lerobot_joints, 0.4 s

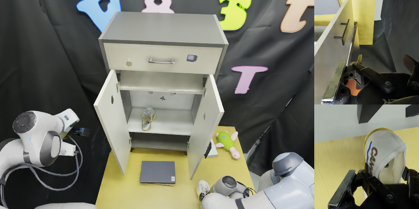R joints -67 51 18 -146 -123 167 77, 218 -370 90, -5 15 -99, 13 98 14, 66. L joints 4 -63 6 -159 2 125 8, 347 360 653, 48 0 -88, 0 100 0, 87. Camera -111 -54 1354, 69 4 -72, 6 -100 0
{"right_j1.pos": -67.3, "right_j2.pos": 51.3, "right_j3.pos": 18.4, "right_j4.pos": -146.0, "right_j5.pos": -123.1, "right_j6.pos": 166.6, "right_j7.pos": 77.3, "right_grip.pos": 75, "left_j1.pos": 4.4, "left_j2.pos": -63.2, "left_j3.pos": 6.4, "left_j4.pos": -159.3, "left_j5.pos": 1.8, "left_j6.pos": 125.3, "left_j7.pos": 7.6, "left_grip.pos": 99}

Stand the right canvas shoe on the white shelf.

{"right_j1.pos": -54.0, "right_j2.pos": 45.6, "right_j3.pos": 17.7, "right_j4.pos": -153.3, "right_j5.pos": -105.2, "right_j6.pos": 168.4, "right_j7.pos": 68.8, "right_grip.pos": 30, "left_j1.pos": 4.4, "left_j2.pos": -63.2, "left_j3.pos": 6.4, "left_j4.pos": -159.3, "left_j5.pos": 1.8, "left_j6.pos": 125.3, "left_j7.pos": 7.6, "left_grip.pos": 99}
